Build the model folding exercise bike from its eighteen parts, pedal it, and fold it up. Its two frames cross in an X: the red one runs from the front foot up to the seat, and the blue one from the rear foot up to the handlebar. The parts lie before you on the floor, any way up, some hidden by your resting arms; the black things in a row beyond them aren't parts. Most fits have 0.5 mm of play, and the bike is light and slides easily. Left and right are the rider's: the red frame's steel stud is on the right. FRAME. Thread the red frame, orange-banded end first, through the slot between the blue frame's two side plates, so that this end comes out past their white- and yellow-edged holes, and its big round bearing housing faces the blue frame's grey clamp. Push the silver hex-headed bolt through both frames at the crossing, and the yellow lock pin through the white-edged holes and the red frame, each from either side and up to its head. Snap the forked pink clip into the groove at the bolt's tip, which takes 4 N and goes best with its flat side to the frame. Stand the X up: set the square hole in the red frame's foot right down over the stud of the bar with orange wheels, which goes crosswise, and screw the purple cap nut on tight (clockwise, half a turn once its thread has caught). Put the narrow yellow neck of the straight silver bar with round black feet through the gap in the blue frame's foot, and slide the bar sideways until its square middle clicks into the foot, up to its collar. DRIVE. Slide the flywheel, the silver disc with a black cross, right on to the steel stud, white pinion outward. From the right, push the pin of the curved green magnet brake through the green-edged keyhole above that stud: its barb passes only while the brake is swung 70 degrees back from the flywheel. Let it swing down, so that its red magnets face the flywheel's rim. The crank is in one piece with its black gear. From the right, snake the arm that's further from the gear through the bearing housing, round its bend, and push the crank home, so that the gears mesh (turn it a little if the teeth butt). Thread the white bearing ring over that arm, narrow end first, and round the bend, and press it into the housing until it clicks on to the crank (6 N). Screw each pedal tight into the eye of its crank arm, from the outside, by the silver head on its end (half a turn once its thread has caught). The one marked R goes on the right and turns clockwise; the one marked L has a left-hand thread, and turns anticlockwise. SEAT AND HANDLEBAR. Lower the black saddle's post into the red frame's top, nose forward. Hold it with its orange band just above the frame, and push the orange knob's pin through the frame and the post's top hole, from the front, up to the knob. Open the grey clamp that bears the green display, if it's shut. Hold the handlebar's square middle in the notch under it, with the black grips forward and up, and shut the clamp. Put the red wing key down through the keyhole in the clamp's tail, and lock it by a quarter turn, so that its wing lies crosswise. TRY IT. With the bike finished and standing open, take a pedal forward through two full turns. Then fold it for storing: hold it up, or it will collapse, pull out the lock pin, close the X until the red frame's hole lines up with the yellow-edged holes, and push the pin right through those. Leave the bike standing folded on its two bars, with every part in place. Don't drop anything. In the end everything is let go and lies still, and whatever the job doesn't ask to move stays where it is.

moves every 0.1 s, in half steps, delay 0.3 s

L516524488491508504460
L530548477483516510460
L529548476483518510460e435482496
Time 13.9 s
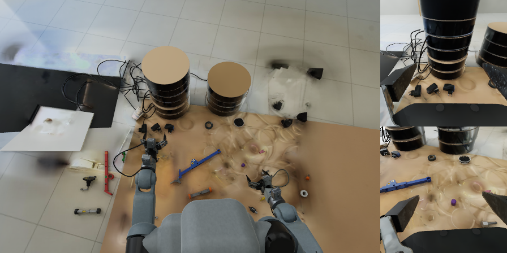C566 R592823320474557578595500532102e626732185 L450787371506528596600498494101e444779209

L531550474483518510466e431480502
L534556472481520512478
L534552475483518510489
L529552476483516510500
L535554474481518512500
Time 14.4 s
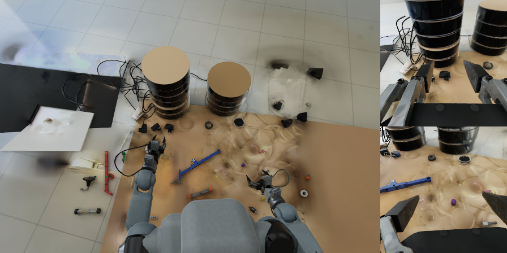C566 R592823320474557578595500532102e626732185 L457797366516541590598504480044e434776209

L530550477483518510500e452486523
L530548477483518510500e449484528
L531556474481520512500
L533548478483518510500
L529550478483516510500
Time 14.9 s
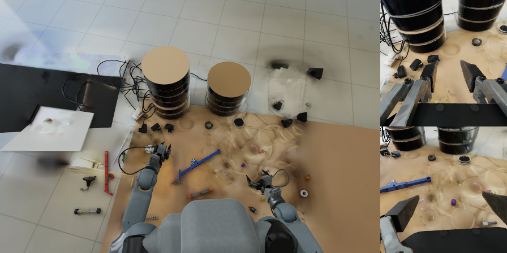C566 R592823320474557578595500532102e626732185 L465811359525557579593509464038e423773213

L534554475481518512500
L526550475484518512500e393434588
L526552475484520515500
L537556472480520513500
L528550477482518513500e455446599
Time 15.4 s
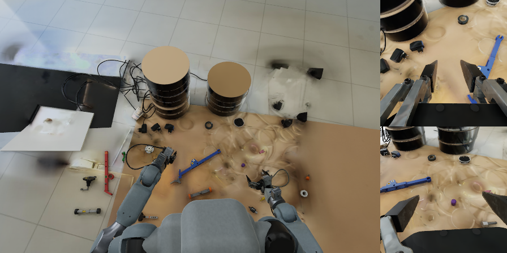C566 R592823320474557578595500532102e626732185 L474824353531571564586509449038e409766225

L523550478485520514500
L530556473482522513500
L523550478484518512500e492454599
L521550482484518515500e503454603
L524556479481520514500
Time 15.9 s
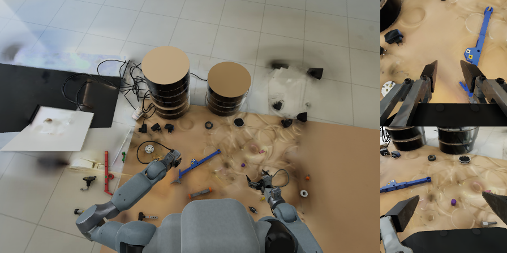C566 R592823320474557578595500532102e626732185 L483837346533582546575507434038e396753249

L524550482484518512500
L521550482484518512500
L525554476482518513500
L523548480485518514500
L511544492492512509500
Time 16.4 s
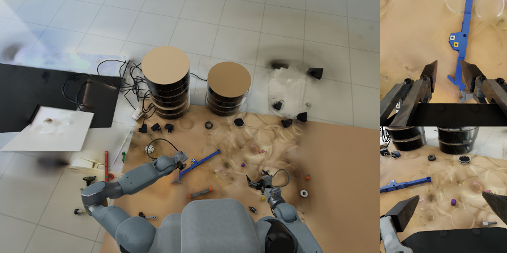C566 R592823320474557578595500532102e626732185 L490850339530591527563502422038e399744272

L504540499495506506500
L504534499495502504500e528488537
L509526498e527480540
L499522506500504503500
L500518503
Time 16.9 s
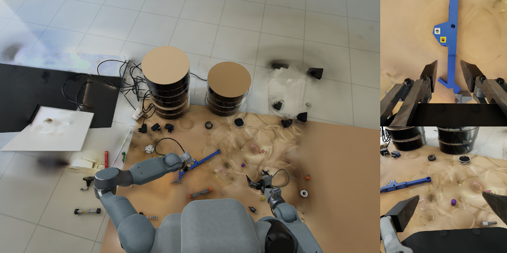C566 R592823320474557578595500532102e626732185 L496861335526595514554498416038e408741287

L503516500500502503500
L504514499e523482530
L506516498498502501500e525476536
L496514505
L496508505
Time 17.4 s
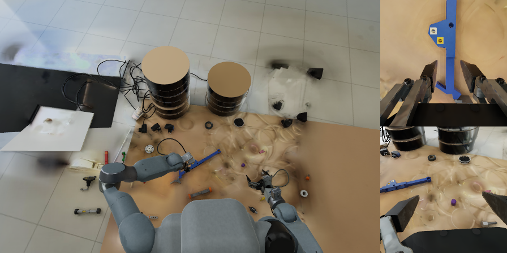C566 R592823320474557578595500532102e626732185 L497866335526596512553497415038e413739293

Le506494508
Le506494508
hold
L502498503
hold
